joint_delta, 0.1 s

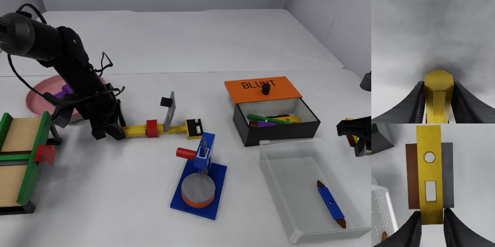R joints -11 89 -39 -3 25 2, 296 -369 78, 32 -6 -95, -19 -98 0, 21. L joints -13 133 -93 -23 50 -96, 428 117 19, 2 -31 -95, 100 6 1, 25. Camera -2 -16 427, 74 -4 -67, -5 -100 0

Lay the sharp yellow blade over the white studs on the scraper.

R604397520478550587479 L500500500500500500475
